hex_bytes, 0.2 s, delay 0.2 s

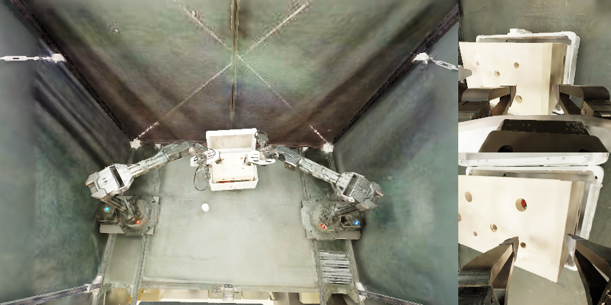R 107 948 409, -47 87 15, 88 45 15, 55. L -60 949 403, 45 89 1, -89 45 -7, 54. Camera 1137, 1 90 44, 100 -1 0

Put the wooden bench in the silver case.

7EE8388567FC7F17FA0007FA8308577F58048000BB
